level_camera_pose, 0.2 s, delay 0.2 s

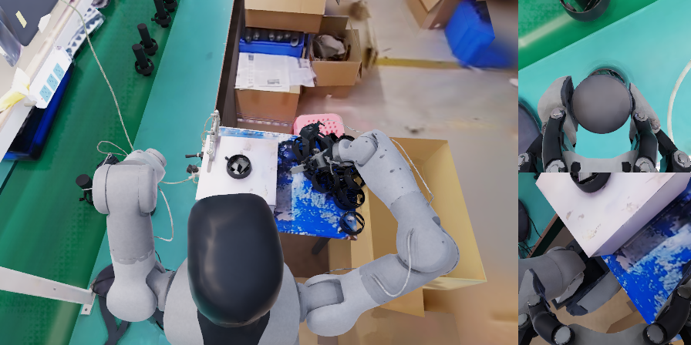R 161 859 511, -68 71 18, 62 43 65, 125. L -466 996 486, -57 81 12, 41 15 90, 54. Camera 1163, 2 87 49, 100 -3 0
R540715378432571518562543565125 L384749372443581512541515590054

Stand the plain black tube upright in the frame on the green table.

R540715378432571518562543565126 L384750369442579520541507591027
